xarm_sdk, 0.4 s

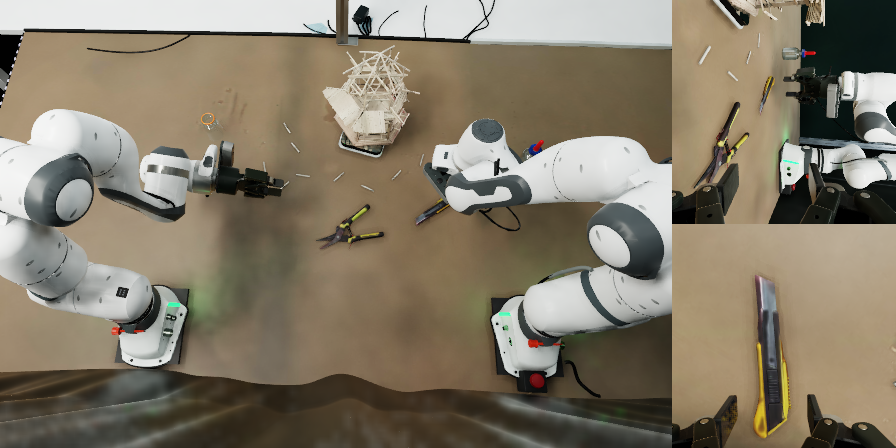R 364 -325 75, 0 0 -100, 84 54 0, 63. L 323 168 170, -4 -98 -22, -1 -22 98, 63. Camera -149 -15 1273, 32 2 -95, 3 -100 -1
right.set_servo_cartesian([363.5, -325.1, 75.0, 179.8, -0.2, 122.8])
right.set_gripper_position(592)
left.set_servo_cartesian([323.2, 168.3, 170.1, 102.5, 0.2, -2.5])
left.set_gripper_position(593)

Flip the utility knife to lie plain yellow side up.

right.set_servo_cartesian([365.4, -337.1, 47.2, 179.8, -0.3, 123.2])
right.set_gripper_position(588)
left.set_gripper_position(595)
